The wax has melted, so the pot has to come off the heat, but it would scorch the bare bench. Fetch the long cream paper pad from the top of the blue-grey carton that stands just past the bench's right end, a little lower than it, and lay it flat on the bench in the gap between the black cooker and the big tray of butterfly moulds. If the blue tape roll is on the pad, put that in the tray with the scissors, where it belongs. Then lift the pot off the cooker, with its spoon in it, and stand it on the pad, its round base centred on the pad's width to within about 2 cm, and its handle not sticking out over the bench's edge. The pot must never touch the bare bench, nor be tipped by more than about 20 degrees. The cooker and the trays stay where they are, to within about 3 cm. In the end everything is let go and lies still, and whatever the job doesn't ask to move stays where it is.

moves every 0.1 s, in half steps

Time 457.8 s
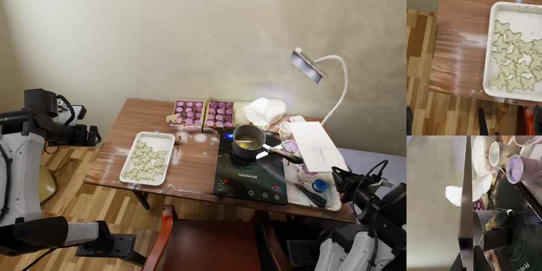C552 R614651331482528594512596474006 L400641357498586550600503499098

R437478502507494503495
R439480502507492503495
R439480500509494504495
R444480503511496504495
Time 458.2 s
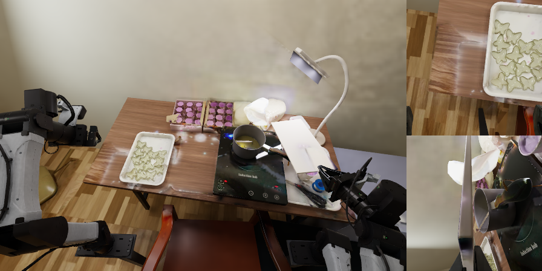C552 R600650332469527591515596477006 L400641357498586550600503499098

R466482503509502502495
R471480506511506504495
R464478513515508501495
R471478510513506504495
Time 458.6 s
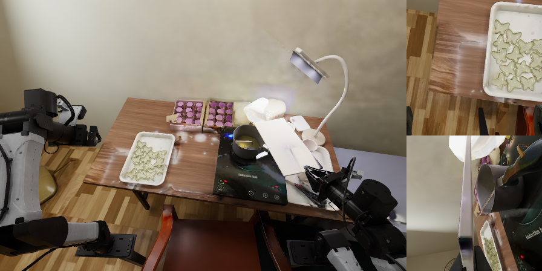C552 R588650331459525588517597480006 L400641357498586550600503499098

R470484512511510504495
R467486521511514504495
R455486519513510504495
R452488516511512504495
